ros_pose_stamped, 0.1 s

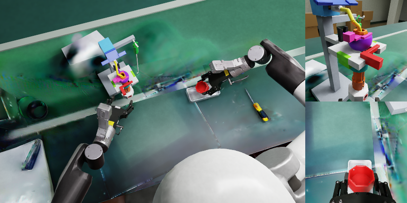R 380 -345 83, 18 70 -69, 97 -25 0, 51. L 484 -5 139, 63 -70 -34, -74 -67 2, 69. Camera 153 50 1059, 28 -17 -95, -52 -86 0
right_pose: {position: {x: 0.3800, y: -0.3449, z: 0.0834}, orientation: {x: -0.729, y: -0.561, z: -0.310, w: 0.241}}
right_gripper: {position: 0.0506}
left_pose: {position: {x: 0.4844, y: -0.0053, z: 0.1389}, orientation: {x: 0.752, y: -0.326, z: 0.520, w: 0.240}}
left_gripper: {position: 0.0687}

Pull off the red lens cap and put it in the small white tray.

right_pose: {position: {x: 0.3804, y: -0.3399, z: 0.0688}, orientation: {x: -0.729, y: -0.560, z: -0.310, w: 0.242}}
right_gripper: {position: 0.0100}
left_pose: {position: {x: 0.4847, y: -0.0052, z: 0.1388}, orientation: {x: 0.752, y: -0.326, z: 0.520, w: 0.239}}
left_gripper: {position: 0.0694}
